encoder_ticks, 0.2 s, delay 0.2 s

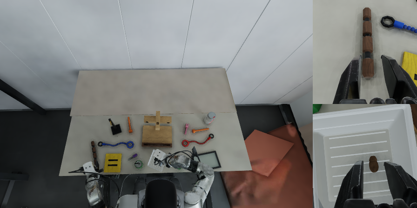R joints -56 -42 53 -23 75 65 -16, 229 -3 18, 23 47 -85, 89 -45 0, 25. L joints 22 34 49 -21 -44 49 -10, 195 389 52, 77 28 -57, 35 -94 1, 22. Camera 78 22 1104, 44 1 -90, 3 -100 1
1414,1569,2649,1789,2899,2786,1862,25,2302,2431,2601,1807,1549,2605,1935,22

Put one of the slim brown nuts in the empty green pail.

1415,1575,2655,1797,2888,2780,1866,24,2302,2431,2601,1806,1549,2605,1935,22
